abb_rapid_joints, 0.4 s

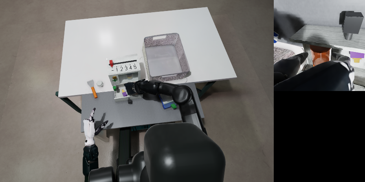R joints -94 -8 103 31 -29 -24 19, 507 58 51, 29 -29 -91, -3 95 -31, 52, tips -15 73 175, -17 143 184, -23 96 122, -42 99 120, -60 102 115. L joints 20 19 6 -30 23 -12 12, 315 261 168, 74 -67 -12, 54 47 70, 95, tips -4 70 170, -9 178 175, 4 105 117, 24 109 118, 42 111 116. Camera 63 58 1043, 40 -1 -91, -8 -100 -2
T_ROB_R: MoveAbsJ [-93.6,-8.5,103.2,30.8,-28.7,-23.6,19.4], vmax, fine, tool0;
T_ROB_R: g_MoveTo 51.7;
T_ROB_R: Set_thumb [-15.3,73.3,174.9];
T_ROB_R: Set_index [-16.6,142.8,183.8];
T_ROB_R: Set_middle [-23.2,95.9,122.0];
T_ROB_R: Set_ring [-42.4,99.3,119.6];
T_ROB_R: Set_little [-60.4,101.8,115.0];
T_ROB_L: MoveAbsJ [19.9,18.8,5.8,-29.6,23.0,-11.9,12.4], vmax, fine, tool0;
T_ROB_L: g_MoveTo 95.0;
T_ROB_L: Set_thumb [-4.0,69.7,169.9];
T_ROB_L: Set_index [-9.1,178.4,175.1];
T_ROB_L: Set_middle [4.4,105.1,116.9];
T_ROB_L: Set_ring [24.0,109.2,117.7];
T_ROB_L: Set_little [41.9,111.4,116.2];

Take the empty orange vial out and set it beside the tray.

T_ROB_R: MoveAbsJ [-94.2,-7.1,107.5,33.1,-27.3,-22.5,15.6], vmax, fine, tool0;
T_ROB_R: g_MoveTo 58.4;
T_ROB_R: Set_thumb [-15.3,73.7,174.8];
T_ROB_R: Set_index [-16.6,142.2,183.7];
